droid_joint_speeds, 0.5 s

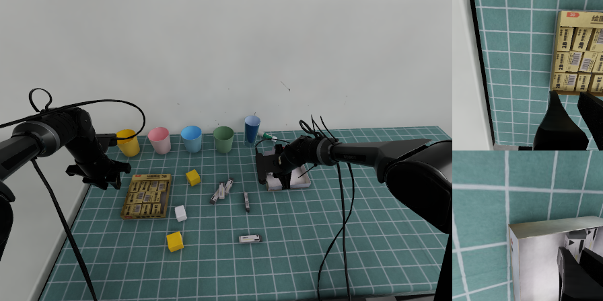R joints 24 120 -74 -13 26 -61, 432 -138 28, 37 3 -93, 93 6 37, 14. L joints 8 100 -74 1 66 5, 336 352 122, 0 1 -100, 4 -100 -1, 28. Camera 25 49 603, 66 -3 -75, -3 -100 1

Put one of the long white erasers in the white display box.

[0.00, 0.01, 0.00, 0.00, -0.01, 0.00, 0.93, 0.00, 0.00, 0.00, 0.00, 0.00, 0.00, 0.72]
